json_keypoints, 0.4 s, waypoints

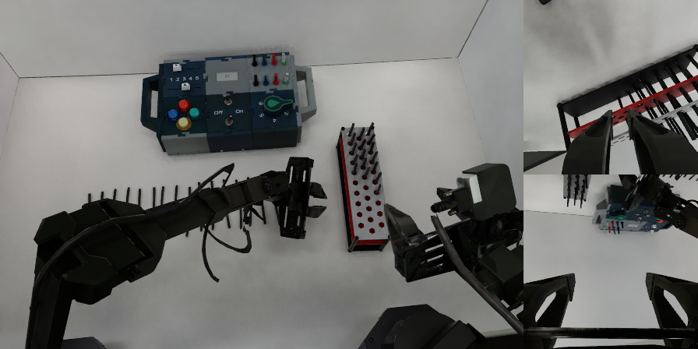R 168 -247 385, 79 22 -57, -23 97 6, 71. L 304 -174 82, 14 -62 -77, 90 -24 36, 13. Camera -31 -39 931, 43 -2 -90, -9 -100 -2
{"right": {"points": [72.9, -273.8, 453.9, 178.2, -291.3, 382.7, 157.2, -202.8, 388.2]}, "left": {"points": [286.3, -100.2, 175.4, 318.5, -178.1, 88.3, 288.5, -170.3, 76.5]}}

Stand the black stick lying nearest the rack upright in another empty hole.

{"right": {"points": [72.7, -274.0, 454.0, 178.1, -291.4, 382.8, 157.0, -202.8, 388.3]}, "left": {"points": [241.9, -71.1, 151.3, 297.5, -137.3, 66.3, 274.9, -121.3, 46.0]}}
